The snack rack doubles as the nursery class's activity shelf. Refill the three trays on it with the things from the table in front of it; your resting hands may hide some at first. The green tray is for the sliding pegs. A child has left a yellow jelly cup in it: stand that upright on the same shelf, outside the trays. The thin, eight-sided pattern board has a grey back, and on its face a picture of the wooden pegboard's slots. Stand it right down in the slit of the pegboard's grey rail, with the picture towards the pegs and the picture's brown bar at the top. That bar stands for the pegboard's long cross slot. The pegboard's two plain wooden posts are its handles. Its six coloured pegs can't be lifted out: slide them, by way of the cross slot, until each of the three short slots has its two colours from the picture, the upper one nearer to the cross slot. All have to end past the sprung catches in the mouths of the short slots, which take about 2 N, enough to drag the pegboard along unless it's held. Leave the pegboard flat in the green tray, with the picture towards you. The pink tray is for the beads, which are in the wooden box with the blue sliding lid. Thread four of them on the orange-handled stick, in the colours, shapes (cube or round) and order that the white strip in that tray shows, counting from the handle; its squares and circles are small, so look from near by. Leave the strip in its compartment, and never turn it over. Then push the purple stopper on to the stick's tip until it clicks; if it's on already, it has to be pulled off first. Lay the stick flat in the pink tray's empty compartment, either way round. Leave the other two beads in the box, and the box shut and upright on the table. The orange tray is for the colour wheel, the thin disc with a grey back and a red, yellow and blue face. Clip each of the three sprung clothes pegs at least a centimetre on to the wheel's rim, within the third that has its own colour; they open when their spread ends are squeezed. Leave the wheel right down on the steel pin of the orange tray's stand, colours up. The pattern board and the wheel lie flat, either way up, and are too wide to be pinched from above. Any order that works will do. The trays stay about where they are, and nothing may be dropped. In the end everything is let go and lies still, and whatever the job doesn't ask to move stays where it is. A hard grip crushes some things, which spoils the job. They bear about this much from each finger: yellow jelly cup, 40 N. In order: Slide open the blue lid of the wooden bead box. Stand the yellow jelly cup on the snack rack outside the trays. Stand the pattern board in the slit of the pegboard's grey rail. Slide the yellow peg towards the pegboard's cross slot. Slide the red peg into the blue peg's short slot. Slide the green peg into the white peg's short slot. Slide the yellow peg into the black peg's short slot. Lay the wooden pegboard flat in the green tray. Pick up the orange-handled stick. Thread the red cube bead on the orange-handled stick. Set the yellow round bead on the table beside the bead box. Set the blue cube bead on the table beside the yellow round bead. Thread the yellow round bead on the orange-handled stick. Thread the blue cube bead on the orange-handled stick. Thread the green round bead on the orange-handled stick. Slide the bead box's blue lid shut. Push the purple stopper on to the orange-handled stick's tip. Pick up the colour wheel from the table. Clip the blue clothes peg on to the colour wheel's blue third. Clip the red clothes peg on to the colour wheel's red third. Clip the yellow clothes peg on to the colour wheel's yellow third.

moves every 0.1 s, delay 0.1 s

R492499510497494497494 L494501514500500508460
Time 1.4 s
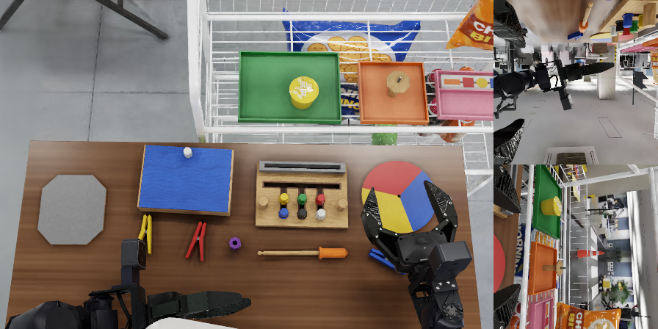C572 R570740323484520597599505515094e567701179 L513729268598486516486401500094e436707194

R484499521494487495494 L487503527500500516460
R488492518498491497495e536501517 L489496524502499510460
R489493517498492497500e541498520 L488499521501500511460
R481501519494486494500 L487504526500500516460e479498522
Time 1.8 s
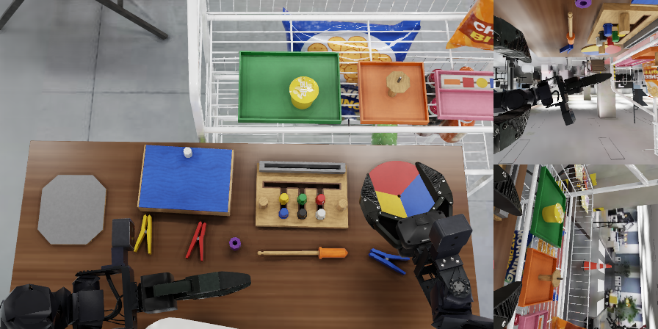C572 R566740329474527593596502527088e577702186 L510731276599503515503400500055e434708200

R479494526494484494500 L484499532501500518460
R480492527495485494500 L485501531500500519470
R481493527495485494500e528497547 L486499532501500518483e463489527
R482496526494485494500e526494550 L486500530501501518494e455484527
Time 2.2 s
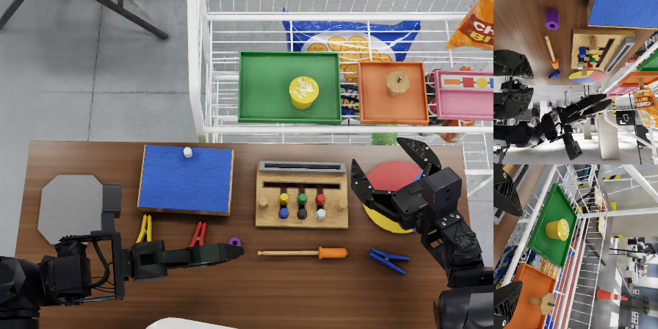C572 R558740338457539582588498547088e591702200 L504732289594529516530405500012e427706210

R482495526494485494500 L486504524500502520500
R481495526494486494500 L487501526500501519500
R482495526494486494500 L488500528501501519500
R482496526494485494500 L488500529501501519500e484484536
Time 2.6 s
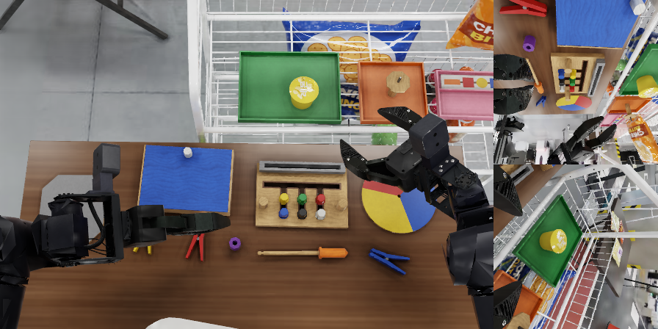C572 R551739348444550566575497566088e599698221 L498734300582555516556417499007e414701222

R483496527494485494500 L488499529501501518500e488483537
R483496528494486494500 L486500529501501519500
R483496528494486493500 L486499529500501519500
R482496528494485493500 L487498530500501519500
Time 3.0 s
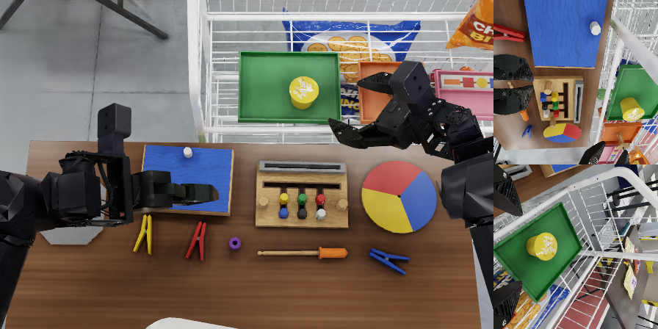C572 R544739358436561547559499581088e600691243 L493735312564576516577436498007e411695236

R488496518497492496500 L487499531501501519500
R497497508 L489498531501501518500
R501502500 L489498531501500518500
L488498532501500518500e505470539
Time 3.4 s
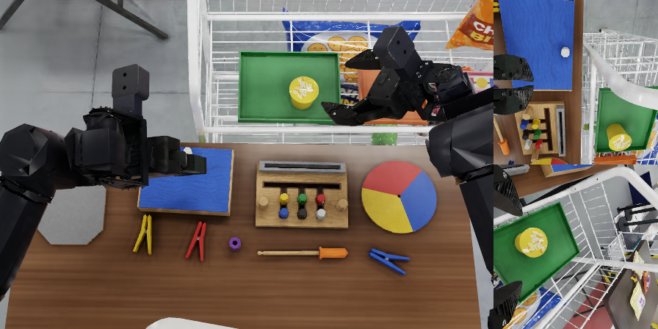C572 R540737363435566538551500586088e596686255 L487736324540590516592460497007e415688252

L489499530501501517500e504467537
L485498527501501516500
L490498522500500513500
L494498517500500510500
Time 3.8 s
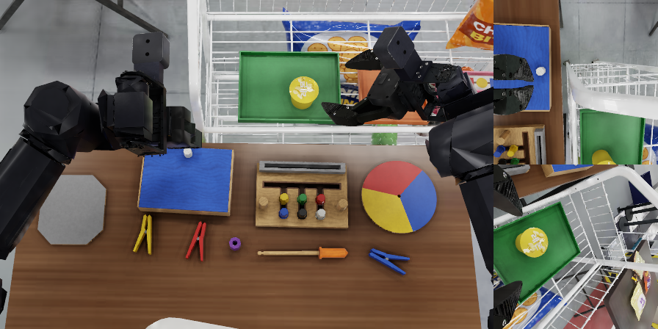C572 R540738363435566538551500586088e596686255 L482737335518597517598482497007e419678264

L495499514501501508500e502479516
L496499511501501506500e498478514
L492499510501500506500
L494499508500499505500
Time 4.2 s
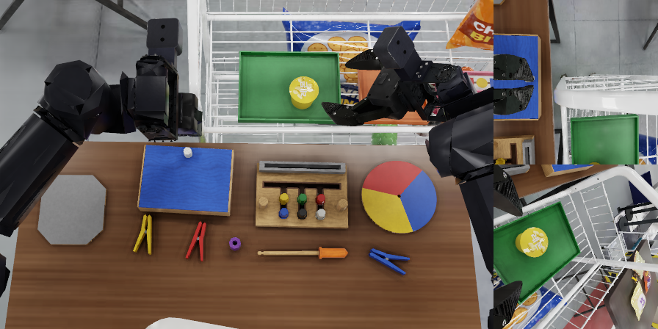C572 R540738363435566538551500586088e596686255 L480737340508598517600493496007e421671271

L497500507500500504500
L498499507500500503500e501482510
L497500507500500504500e500480511
L494498507501500504500
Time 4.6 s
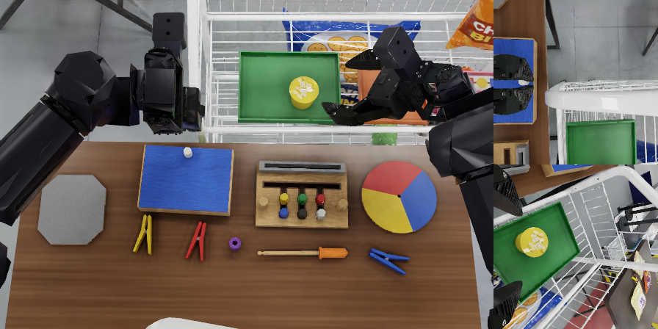C572 R541738363435566538551500586088e596686255 L479737342503599517600498496007e423667273

L498499503
hold
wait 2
R493512500 L503515498500501500500
R487524500 L505529495500502500500
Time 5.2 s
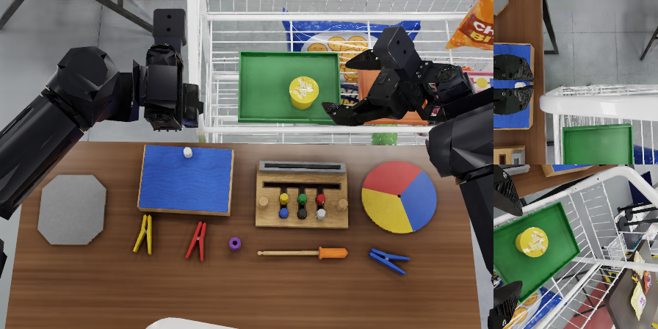C572 R540738364435566538551500586088e596686256 L478737344501598518600500496007e423665274

R488521497 L503524493
R490518500 L501523495
R488519506 L501529499e506503500
R484522507 L499523487e496506495
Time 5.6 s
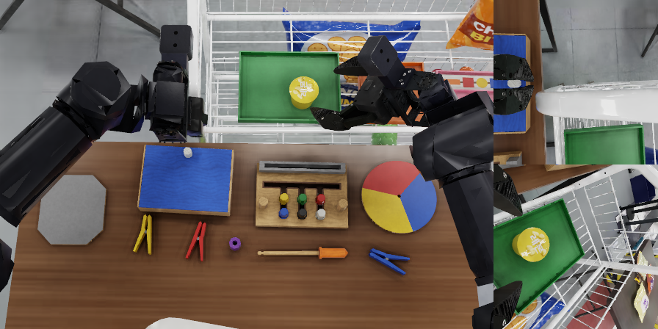C572 R535746365435566538551500586088e591688257 L480748343502598518600499495007e424668273

R485521507 L498509478
R492512504500500501460 L498503474
R498504501500499501460 L498502473
R501500501500500500460 L498501473
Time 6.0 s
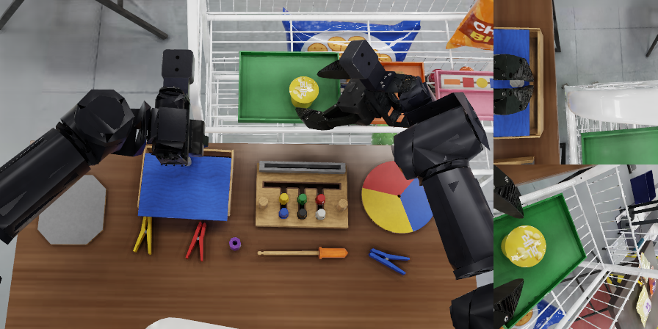C572 R531753367435565538550500586075e585688260 L479751334501598518600500495007e419671269

R499499500500500500476 L498502473
R499499500500500500490 L498502473e483499490
R499499500500500500490 L498502473e483497491
R499499500500500500490 L497501474
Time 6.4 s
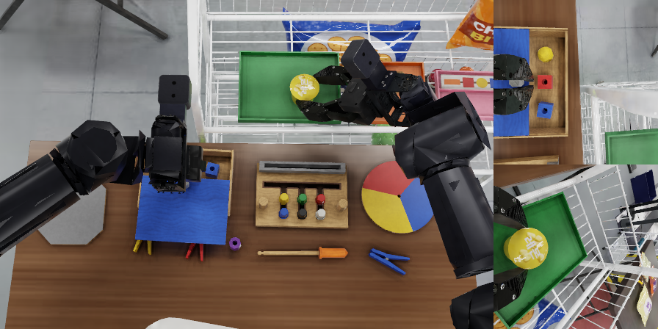C572 R531753367435566538551500586053e585688260 L479752324501598518600500495007e412673264

L497501474
R495486499 L498502474
R490472499 L498501476
R492473501 L498501484e491493498
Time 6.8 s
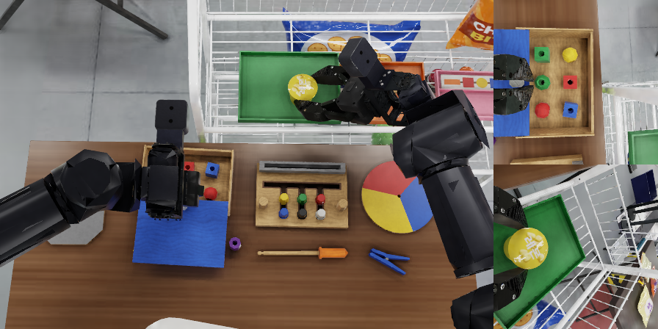C572 R529750366435566538551501586053e585688260 L478752314501598518600500495007e407673260

R483487500 L498501493e494489504
R472497498 L497499499
R465497497 L499498500
R466497497 L497489502499497500500
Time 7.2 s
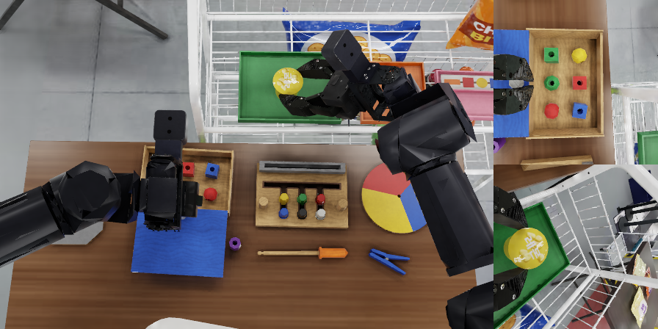C572 R521745366435566538551501586053e583688260 L478752311501598518600500495007e404671260

R466499498 L495479505499495500500
R466499497 L495476508500494499500e493482506
R466499497 L492486505499491498500e491483503
R466500498 L487495502498488499500
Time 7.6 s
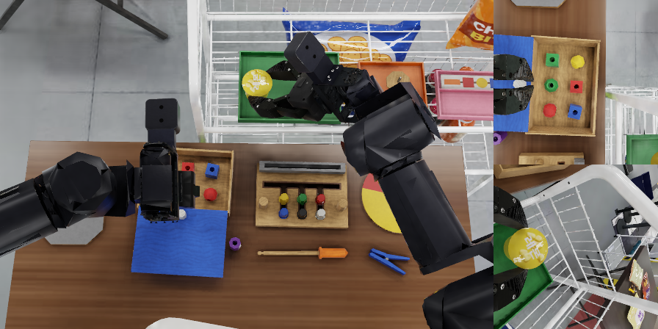C572 R507745365435566538551500586053e576690262 L477745312501599516600498503007e403668260

R467500498 L488499500498488499500
R471507498e487496507 L488501498498486498540
R472513498e487495507 L485503497497482497540e490494493
R484519498 L484504496496481497535e490493494
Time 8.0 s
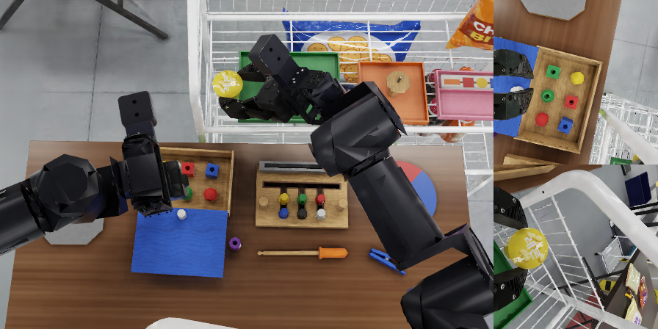C572 R494747365435565538551500586053e570689264 L472745312501599513597496523024e399666258

R494521499 L484502498497482498518
R503514501500500500519 L486503499497482497507
R502505501500500500519 L486504497497482497500
R501500501500500500515e506495505 L485504497497481497500
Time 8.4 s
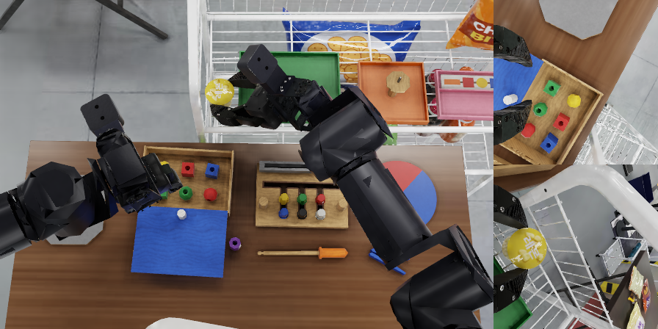C572 R491753365434565538550500586060e567689264 L466746312502600509587494549049e396665255

R501501500499500500507e507494506 L486504496496481497500e493495495
R504501501 L486503497496481497500e494493497
R503502501 L486502499497482498500
R501502499 L486502499498482498500
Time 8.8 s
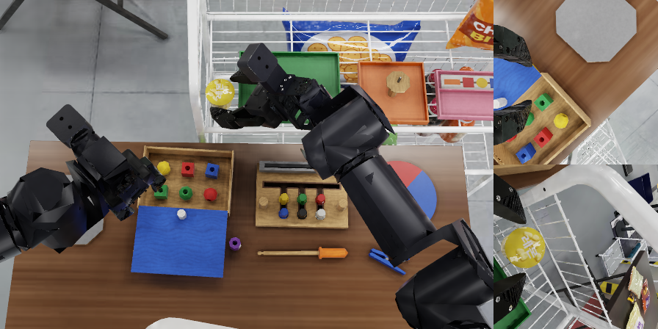C572 R491753365434565538550500587071e568688266 L460747312504600505569494572049e393664253

L487503497497482497500
R508488496 L488503497497484497500
R517475493e532497498 L489503498498486498500
R517470492e533496497 L491502498498488498500
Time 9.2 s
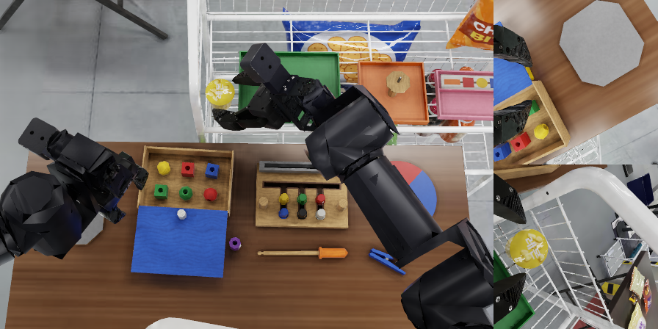C572 R493750363434566537551501586071e571688265 L455748311507600503549494587049e392665250

R516473491 L492502498498488498500
R512474491 L492502499498489498500
R513479493 L493502498498491498500
R509483494 L493502499499492499500
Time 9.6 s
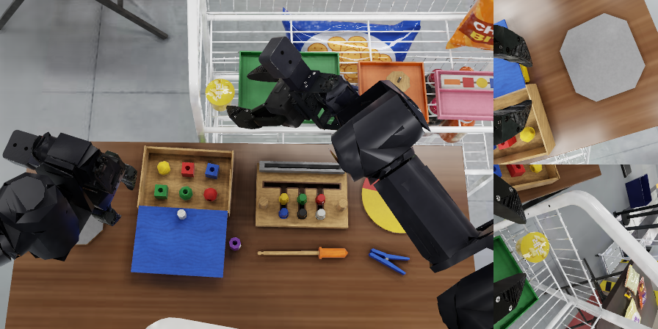C572 R500739360435566538550501586071e582687263 L452749311509600501534496594049e391666249

R506490495 L495501499499495499500
R502496497 L494501498498492498500
L490502499498488498500
L489503499498488498500
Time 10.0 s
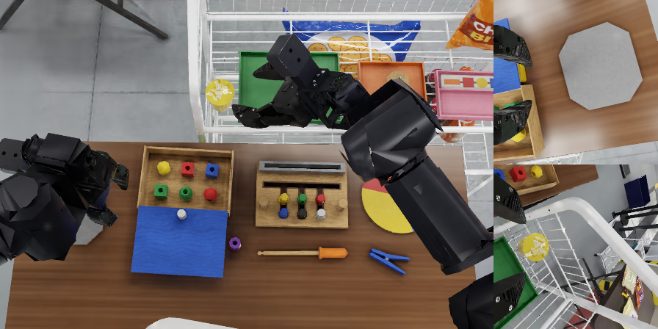C572 R502736359434565538550500586071e585686262 L449749311511599501523497597049e391666248

L491502499498490499500
L492502499498491499500e502510493
L493502499499491498500e502512491
L494503497499491498500
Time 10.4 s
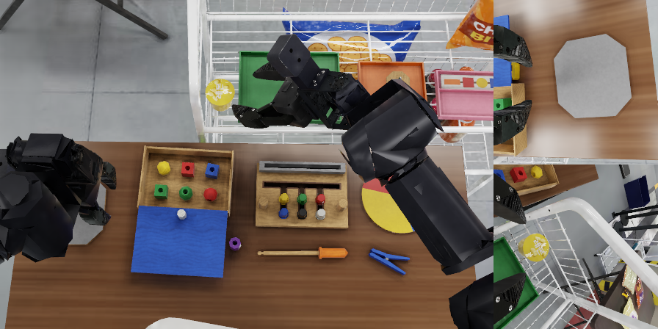C572 R502736359434565538550501586071e585686262 L445750311513599500508499600049e390668246

L495502498498494499500
L498501499
hold
hold
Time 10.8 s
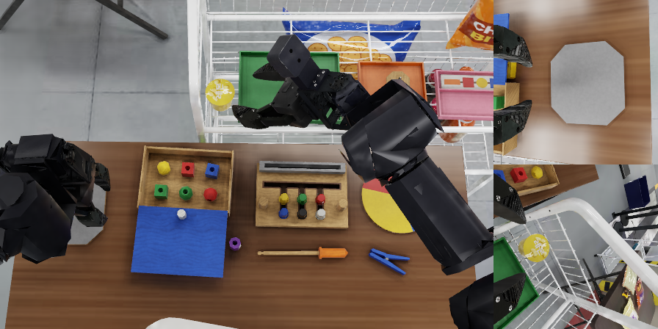C572 R502736359434565538550501586071e585686262 L443751310514599500501500600049e391670244

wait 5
L500515500
L499530500
L500538497
L500525497e509518492
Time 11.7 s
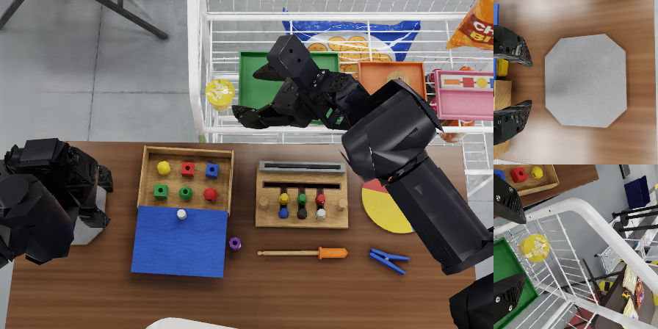C572 R502736359434565538550501586071e585686262 L443758311514599500501500600049e392672244

L499511497e505514491
L497505499
L487503499
L478502499
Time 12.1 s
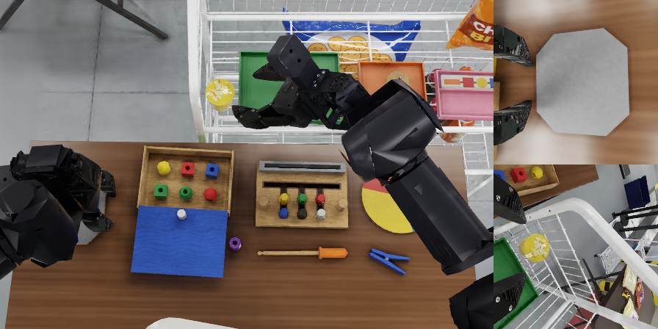C572 R502736359434565538550501586071e585686262 L443762311515599499502501600050e394676241

L471502498
L473502498e493499486
L474502498e494500486
L474503497
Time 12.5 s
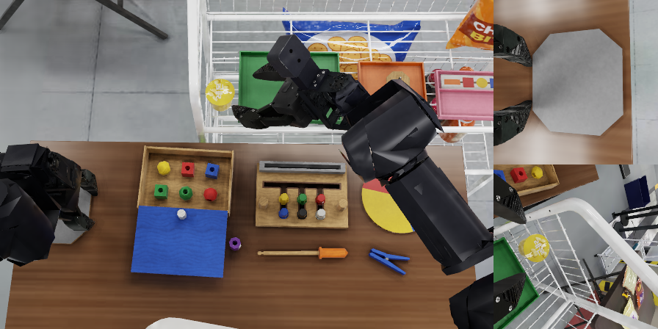C572 R502736359434565538550501586071e585686262 L434762311515599499502500600050e390675238

L473502497
L472502497
L482502498
L491502498e501505493
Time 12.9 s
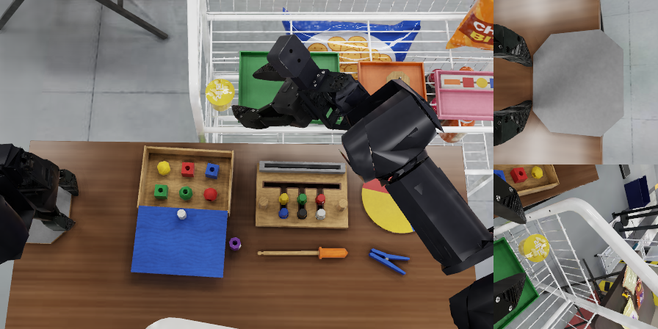C572 R502736359434565538550501586071e585686262 L425763311515599499501500600050e387672234

L494486495504500498480e492497482
L492470492508501496480
L478473488512503495485
L472485484515504493493
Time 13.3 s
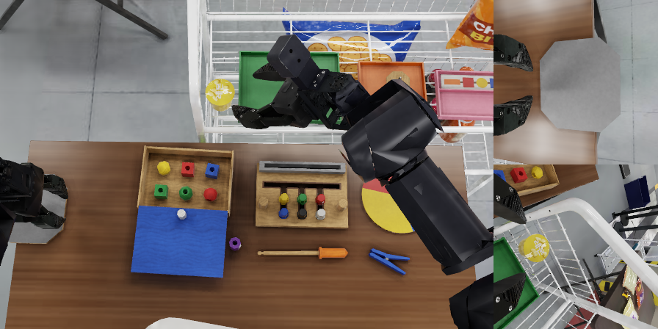C572 R502736359434565538550501586071e585686262 L422755310520598508502491600035e383668227

L466493478514504493500e480459451
L467494476514504493500e492480447
L467496474516504492500e501495441
L461494472519504491500e511512434
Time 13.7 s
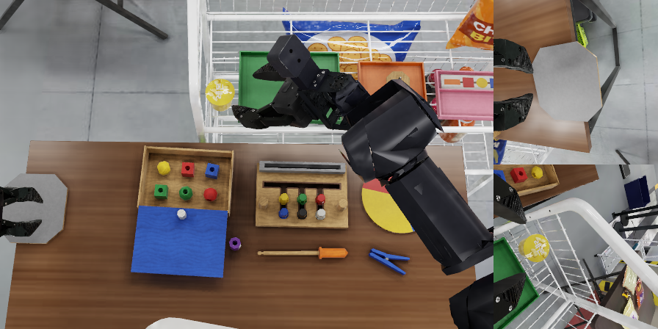C572 R502736359434565538550501586071e585686262 L413750306532591526506470595031e376656210

L457495469520504491500e518522436
L456499468517501492500e519522453
L468500478517501494500
L476497487518502495500
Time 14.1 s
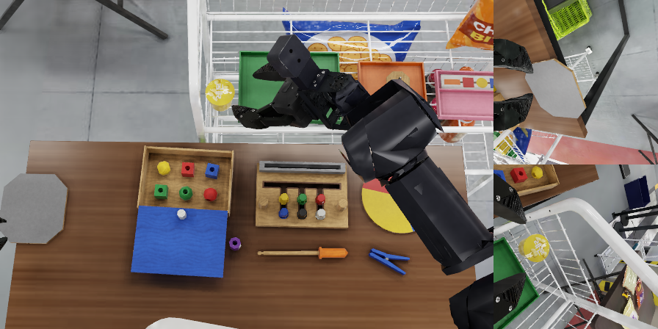C572 R502736359434565538550501586071e585686262 L400747298545575547506444583031e381663191

L479501487517501496500
L482503490518501497500
L488508492518500498500
L491509496518499500500
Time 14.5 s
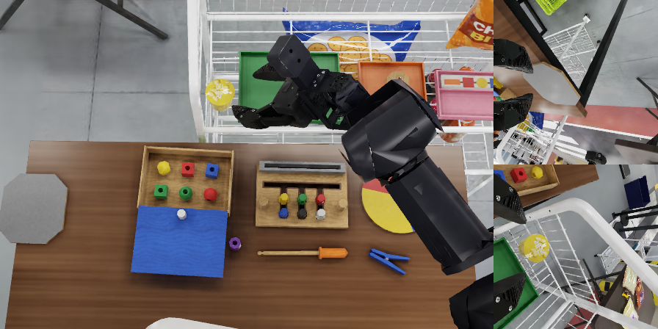C572 R502736359434565538550501586071e585686262 L392747293551557564504424564031e385670189

L497511498519498501500
L499513501519497503500
L502514501517497503500
L503512501514498503500
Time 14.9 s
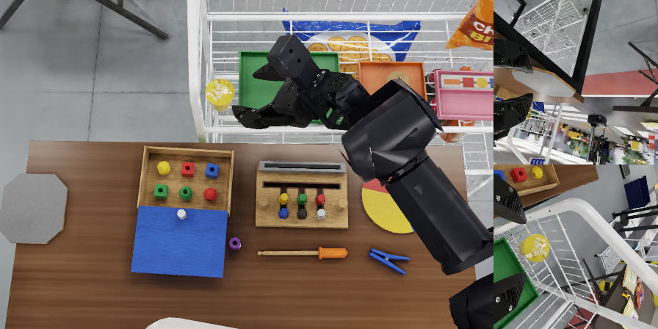C572 R502736359434565538550501586071e585686262 L390752292548538579504409541031e391680189

L504511501511498503500
L503507500505499501500
L503506499504500500500
L502505501507499501500
